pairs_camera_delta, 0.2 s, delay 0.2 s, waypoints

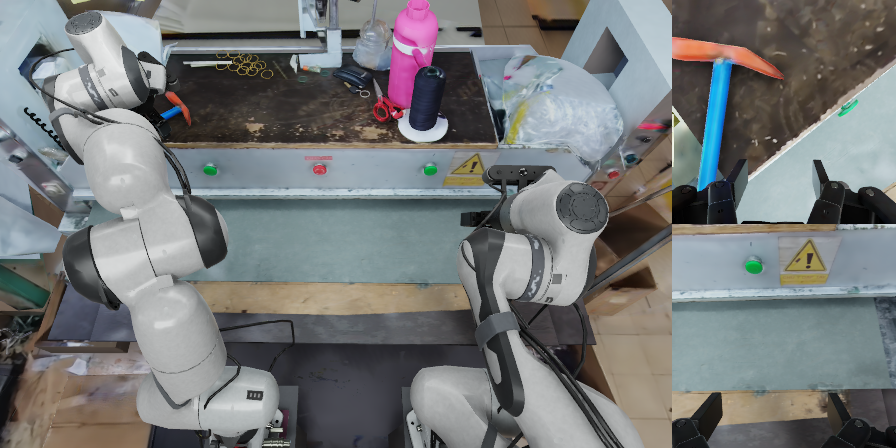R 331 -4 880, 3 5 100, 100 2 -3, 88. L -469 -252 1071, -2 34 94, 75 62 -21, 58. Camera 1203, -2 -51 -86

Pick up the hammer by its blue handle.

L: position x=-25 y=-43 z=+26 rotation rx=-3.0 ry=+1.6 rz=+5.4 grip=-1
